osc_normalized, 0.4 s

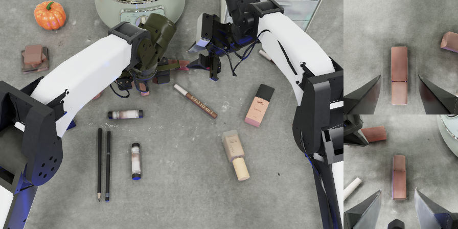R 535 -64 47, 15 66 -73, 99 -11 11, 38. L 484 55 25, 34 8 -94, 20 -98 -1, 44. Camera 21 -10 703, 48 0 -88, -1 -100 0

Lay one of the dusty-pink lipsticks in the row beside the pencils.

[0.000, 0.000, 0.000, 0.000, 0.000, 0.000, 0.11, 0.021, 0.001, -0.053, -0.011, 0.006, 0.005, 1.00]
